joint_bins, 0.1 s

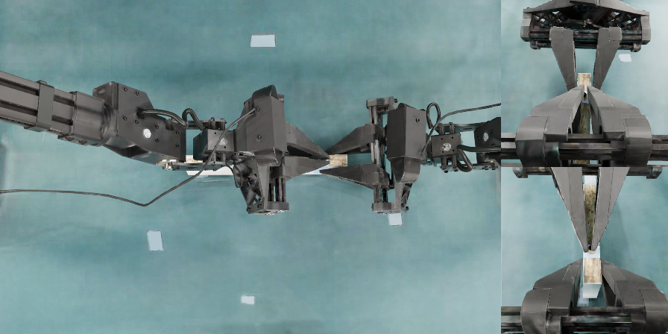R joints -1 17 69 -1 -61 2, 3 -107 43, -1 91 -42, 100 1 -1, 16. L joints -1 27 26 -3 -26 1, 0 -86 72, 2 -89 -46, -100 -2 1, 0. Camera -170 3 809, 21 0 -98, 0 -100 0

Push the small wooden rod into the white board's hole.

128 128 128 128 128 128 0 128 129 128 128 127 128 0
